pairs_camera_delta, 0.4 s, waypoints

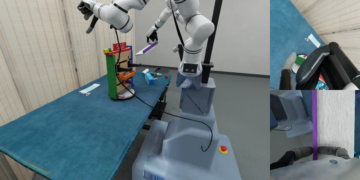R 149 -355 1099, 18 94 28, -73 -7 68, 9, tips -1 98 114, -14 108 146, -15 87 76, -34 79 72, -51 80 66. L -236 -321 684, -48 46 74, -22 -89 41, 87, tips 6 71 142, 17 149 151, 21 87 84, 37 78 73, 54 80 67. Camera 486, -1 -92 -40

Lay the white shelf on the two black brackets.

R: position x=-7 y=+12 z=-48 rotation rx=-2.8 ry=-4.2 rz=+0.2 grip=-9 index index_x=+0 index_y=+0 index_z=+0 | L: position x=+0 y=+0 z=+0 grip=+2 thumb thumb_x=+0 thumb_y=+0 thumb_z=+0 index index_x=+0 index_y=+0 index_z=+0 ring ring_x=+0 ring_y=+0 ring_z=+0
